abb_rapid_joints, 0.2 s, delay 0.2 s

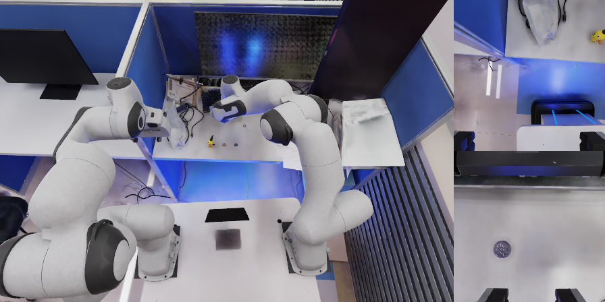R joints 21 48 5 -92 -6 141 66, 622 -12 52, 2 1 -100, 14 -99 -1, 33. L joints 1 -40 -1 -157 0 115 46, 319 314 327, -5 0 -100, 0 -100 0, 78. Camera -186 16 1115, 49 -1 -87, -3 -100 -1
T_ROB_R: MoveAbsJ [20.7,48.4,5.3,-92.3,-6.5,141.2,66.3], vmax, fine, tool0;
T_ROB_R: g_MoveTo 33.3;
T_ROB_L: MoveAbsJ [1.1,-39.6,-0.9,-157.0,-0.2,114.7,46.1], vmax, fine, tool0;
T_ROB_L: g_MoveTo 77.5;

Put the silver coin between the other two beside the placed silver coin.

T_ROB_R: MoveAbsJ [24.1,57.7,3.9,-78.1,-4.4,135.5,74.8], vmax, fine, tool0;
T_ROB_R: g_MoveTo 34.7;
